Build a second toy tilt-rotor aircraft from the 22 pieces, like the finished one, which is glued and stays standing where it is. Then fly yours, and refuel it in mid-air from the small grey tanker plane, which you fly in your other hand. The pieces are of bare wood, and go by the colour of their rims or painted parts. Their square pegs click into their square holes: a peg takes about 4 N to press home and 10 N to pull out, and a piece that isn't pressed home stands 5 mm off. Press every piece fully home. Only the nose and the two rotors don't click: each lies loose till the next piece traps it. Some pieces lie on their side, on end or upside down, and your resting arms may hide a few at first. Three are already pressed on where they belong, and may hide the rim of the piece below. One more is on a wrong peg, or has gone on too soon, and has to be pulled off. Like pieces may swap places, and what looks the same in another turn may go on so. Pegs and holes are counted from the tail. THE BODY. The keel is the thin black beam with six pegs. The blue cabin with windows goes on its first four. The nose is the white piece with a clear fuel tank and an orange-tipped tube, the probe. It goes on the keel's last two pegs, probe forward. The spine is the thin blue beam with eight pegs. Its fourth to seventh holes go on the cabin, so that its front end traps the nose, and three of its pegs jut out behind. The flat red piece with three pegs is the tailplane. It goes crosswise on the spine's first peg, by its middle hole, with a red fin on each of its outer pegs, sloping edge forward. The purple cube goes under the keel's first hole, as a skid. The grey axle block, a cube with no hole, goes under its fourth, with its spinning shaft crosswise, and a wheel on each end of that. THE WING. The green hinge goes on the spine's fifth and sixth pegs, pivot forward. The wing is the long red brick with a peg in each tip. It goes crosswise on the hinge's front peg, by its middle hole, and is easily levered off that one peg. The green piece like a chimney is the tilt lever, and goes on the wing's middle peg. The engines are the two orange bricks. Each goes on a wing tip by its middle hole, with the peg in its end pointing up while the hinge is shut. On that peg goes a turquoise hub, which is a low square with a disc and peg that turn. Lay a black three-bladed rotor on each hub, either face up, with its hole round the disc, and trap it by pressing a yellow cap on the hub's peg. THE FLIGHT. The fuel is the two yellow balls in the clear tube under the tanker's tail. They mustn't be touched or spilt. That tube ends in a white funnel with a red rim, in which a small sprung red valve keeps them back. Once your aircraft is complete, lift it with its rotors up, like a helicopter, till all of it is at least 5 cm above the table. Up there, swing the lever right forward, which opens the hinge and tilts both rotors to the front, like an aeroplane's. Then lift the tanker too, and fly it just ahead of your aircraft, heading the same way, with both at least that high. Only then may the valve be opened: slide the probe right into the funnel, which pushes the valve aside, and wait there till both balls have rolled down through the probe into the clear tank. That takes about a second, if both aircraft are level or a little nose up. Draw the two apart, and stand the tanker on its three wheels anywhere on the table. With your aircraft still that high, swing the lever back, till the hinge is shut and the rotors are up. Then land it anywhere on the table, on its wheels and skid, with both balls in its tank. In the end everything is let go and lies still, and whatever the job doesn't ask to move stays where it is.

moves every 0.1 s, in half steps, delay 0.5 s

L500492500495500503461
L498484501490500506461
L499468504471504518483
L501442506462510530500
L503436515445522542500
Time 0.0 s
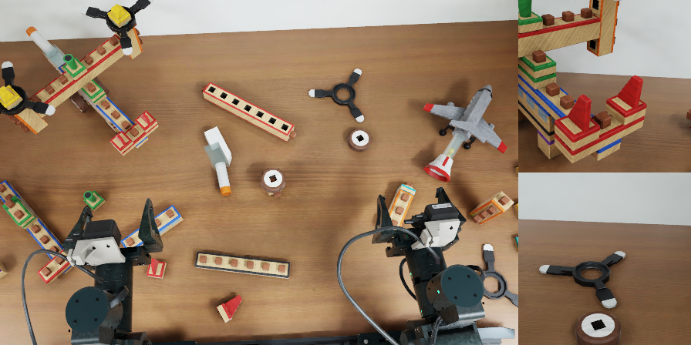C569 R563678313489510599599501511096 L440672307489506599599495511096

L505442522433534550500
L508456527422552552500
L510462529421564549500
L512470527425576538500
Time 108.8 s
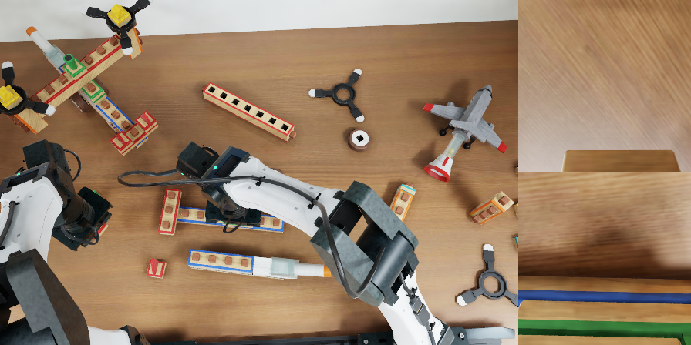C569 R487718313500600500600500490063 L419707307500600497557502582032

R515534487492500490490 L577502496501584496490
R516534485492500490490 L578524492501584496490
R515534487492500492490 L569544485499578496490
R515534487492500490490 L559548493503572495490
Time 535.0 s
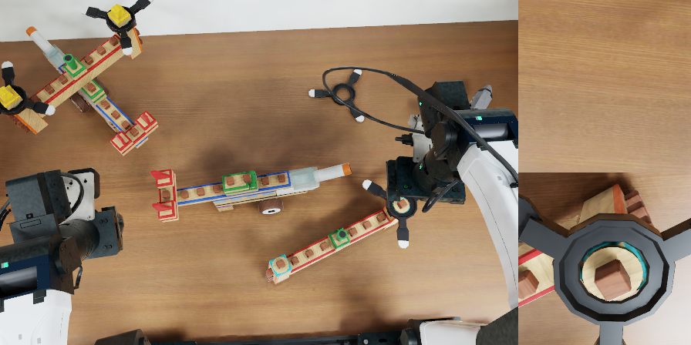C569 R566682314500600500600500494079 L434675300493591541599501516055

R610502548493572503490
R619504544495578503500
R626508532495582503500
R630510524495582503500
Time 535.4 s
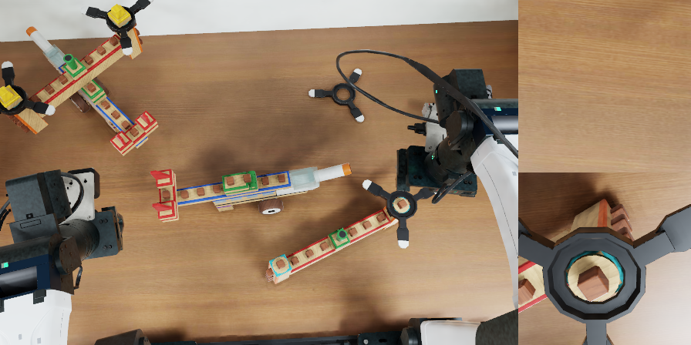C569 R572677317500600503599500485068 L434675300493591541599501516055

R633514513495582503500
R634518505497582503500
R634522488497580503500
R634524480497580503500
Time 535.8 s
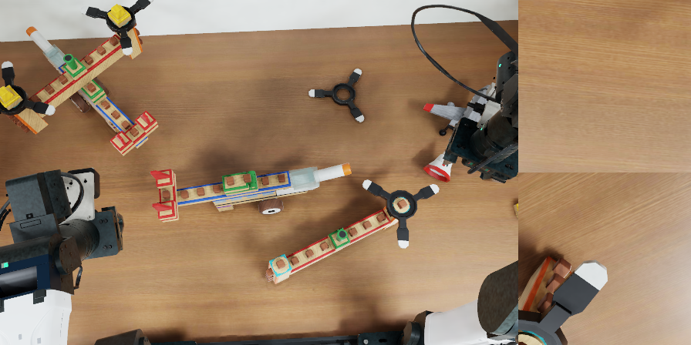C569 R593675325501600502585501447058 L434675300493591541599501516055

R617534472495572505500
R600542470492566506500
R566556472489552510500
R545564476489540510500
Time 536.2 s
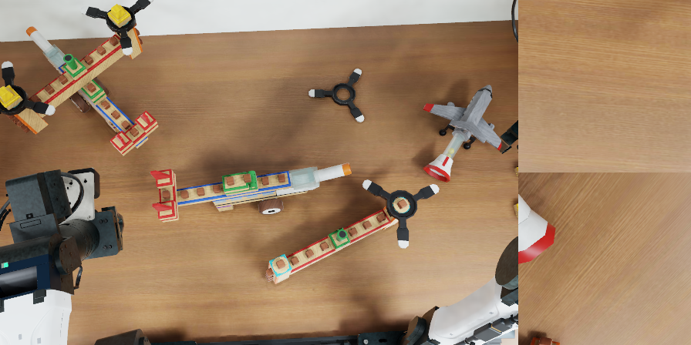C569 R617675326502600503554502416058 L434675300493591541599501516055

R519590480489528510500
R507616481489522512500
R490634479487514513500
R488632483489510510500
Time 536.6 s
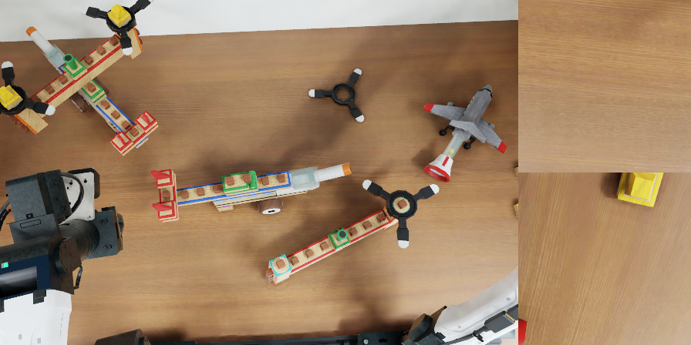C569 R635679320501600501522501402058 L434675300493591541599501516055

R489606487492506506500
R490584489495506505500
R497558495497506503500
R497544495497504503500
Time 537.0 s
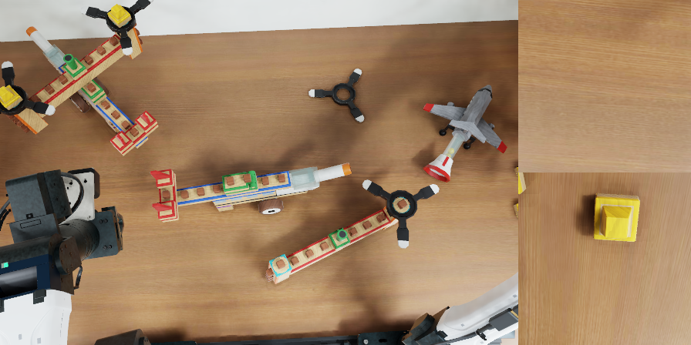C569 R639689319500600500512500401058 L434675300493591541599501516055

R494536492495504505500
R490536489492504506500
R489536487492504508500
R489536487492504506500
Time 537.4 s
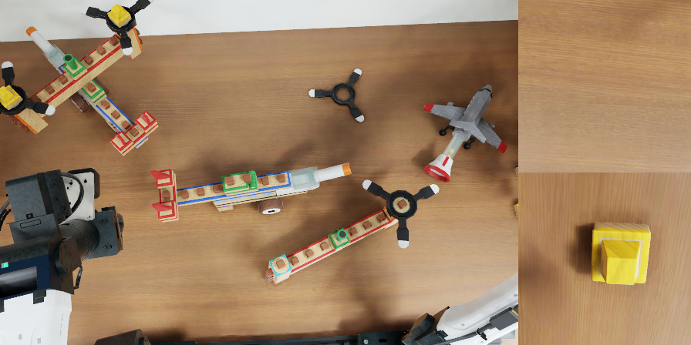C569 R640701319501600502510501401058 L434675300493591541599501516055

R489536487492504506500
R489536487492504508500
R490530489492504506500
R494520492495502503500
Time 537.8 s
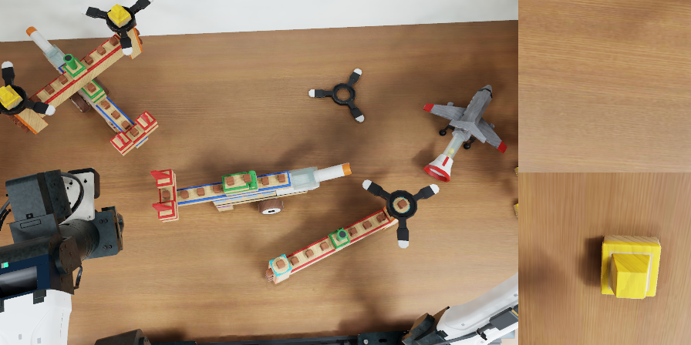C569 R640701320503600503510503401058 L434675300493591541599501516055

R497508495
hold
hold
hold
R495512495498500501500
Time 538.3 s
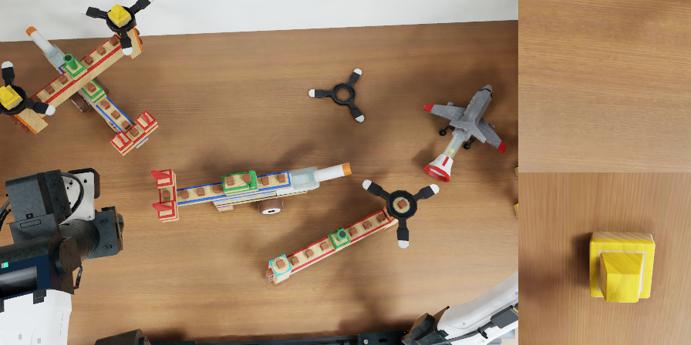C569 R639706318499600500508500400058 L434675300493591541599501516055

R490526489495500505500
R487546487494500507500
R488562489495500505500
R492562492
R495556497498500501500
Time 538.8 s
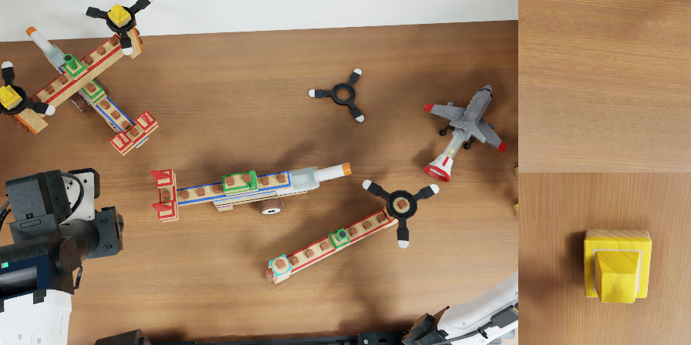C569 R639706318499600500508500400058 L434675300493591541599501516055

R500542502
R498536500
R498530500
R498526500
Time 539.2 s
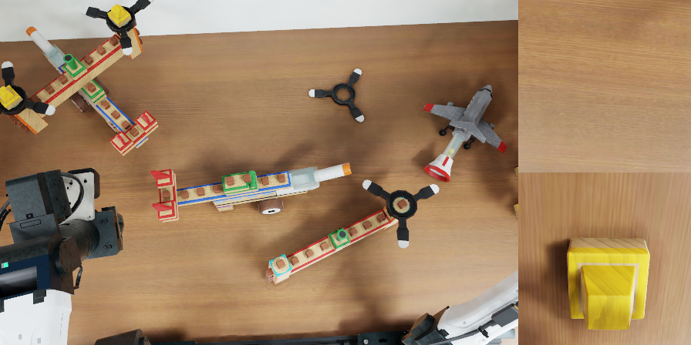C569 R637714317498600498508498400058 L434675300493591541599501516055

R503518505502500499500
R506510508505500497500
R505504505
hold
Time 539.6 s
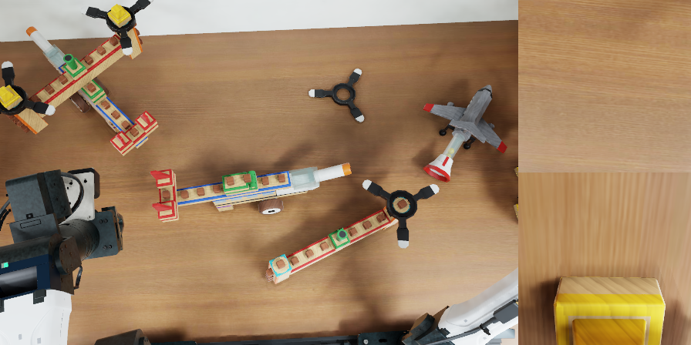C569 R638721317498600498508499400058 L434675300493591541599501516055

hold
hold
R500500500500500500460
R500502500500500500460
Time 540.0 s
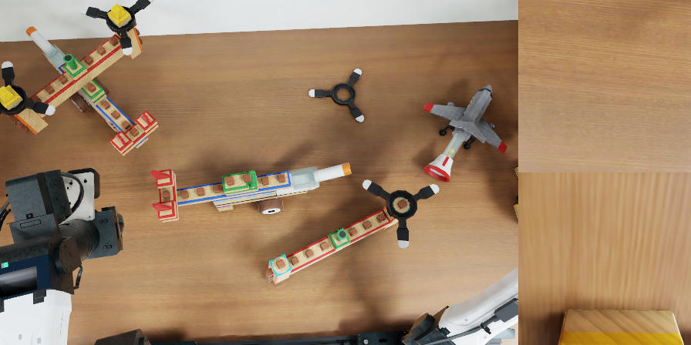C569 R639724318499600500508500400058 L434675300493591541599501516055

R500500500500500500464
R500502500500500500470
R500500500500500500470
R500500500500500500470
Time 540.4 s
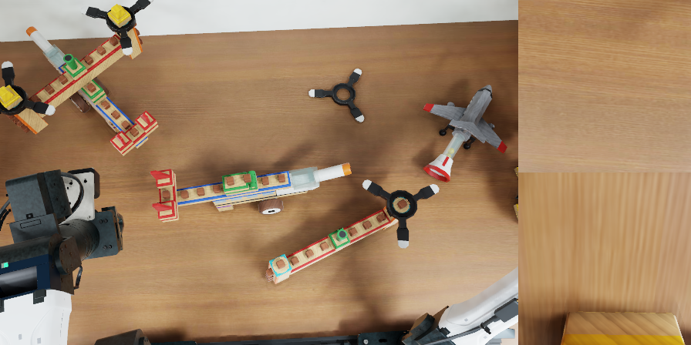C569 R639724318499600500508500400036 L434675300493591541599501516055

hold
hold
hold
hold
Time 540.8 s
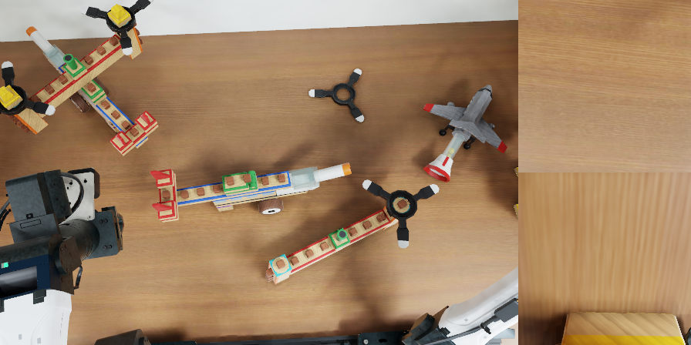C569 R639724318499600500508500400030 L434675300493591541599501516055

R507484506503500497490
R514468511505500495490
R514436518508498494490
R514406526511498490490
R492390535511486490490
R466386541511474490490
R439392549511456490490
R424404554511442490490
R410406551511428490490
R399408544510420492490
R387410533510412494490
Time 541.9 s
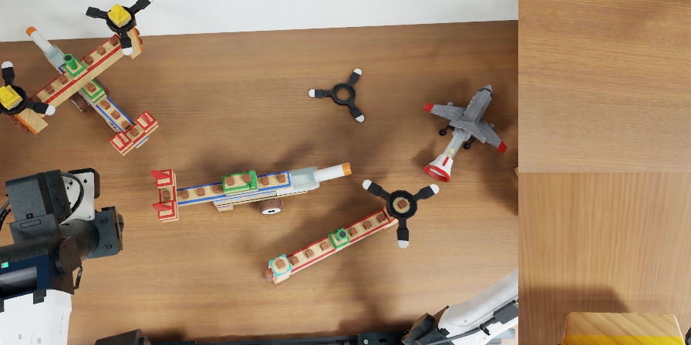C569 R636715318497600498510498401030 L434675300493591541599501516055

R382416522510408494490
R379424508508404494490
R379428498507404496490
R382430487507402496490
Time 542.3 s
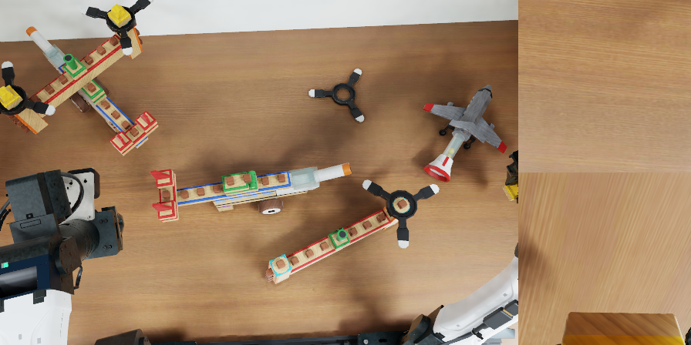C569 R623705325499600499537500407030 L434675300493591541599501516055

R384432479507400496490
R387434467507398496490
R388436459507398496490
R400444452507402496490
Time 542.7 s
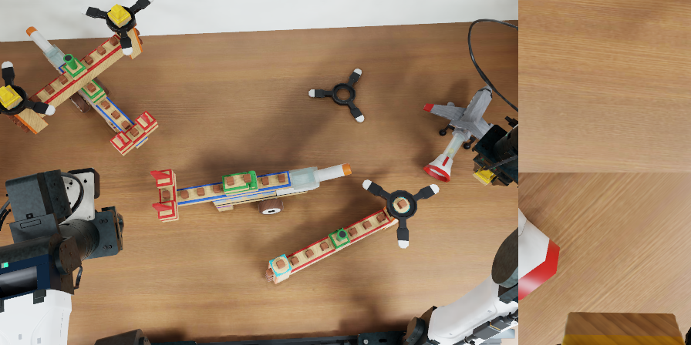C569 R601693328500600501578501438030 L434675300493591541599501516055

R411452448507406497490
R434466450503420497490
R448478451500430498490
R467508455497446497490
